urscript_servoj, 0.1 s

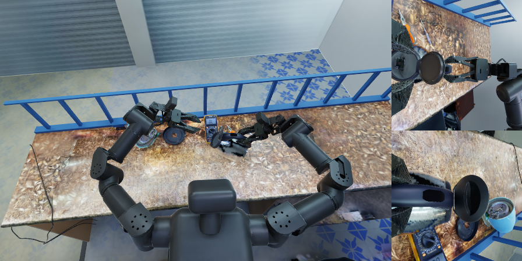R joints -82 -66 81 -93 -52 16 64, 496 -187 209, 6 78 -62, 100 -7 0, 30. L joints -79 45 -61 -89 52 32 -64, 516 23 315, -5 -89 -46, -100 5 -1, 40. Camera -121 29 1226, 56 1 -83, -2 -100 -3
servoj([-1.4369, -1.1584, 1.4126, -1.6197, -0.9006, 0.2795, 1.1102]) # right
rq_move(173) # right
servoj([-1.3844, 0.7768, -1.0654, -1.5489, 0.9102, 0.5524, -1.1200]) # left
rq_move(146) # left

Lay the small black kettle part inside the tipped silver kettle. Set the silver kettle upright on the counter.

servoj([-1.3991, -1.1812, 1.4096, -1.5763, -0.9279, 0.1947, 1.1381]) # right
rq_move(255) # right
rq_move(147) # left
